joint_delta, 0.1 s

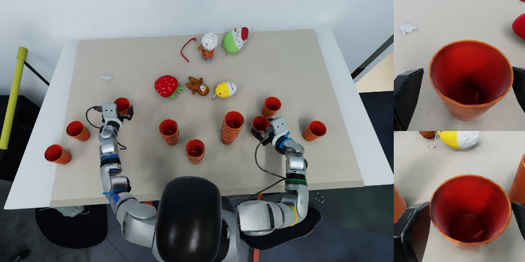R joints -15 -52 -6 11 37 22 43, 331 -283 68, 81 40 -42, 44 -90 0, 81. L joints -39 48 -3 45 -32 11 -19, 463 274 66, 93 -13 -36, -14 -99 0, 81. Camera 2 1 872, 38 -3 -93, -9 -100 0

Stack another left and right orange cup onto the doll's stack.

R492506511506494495500475 L494494495517506484488474
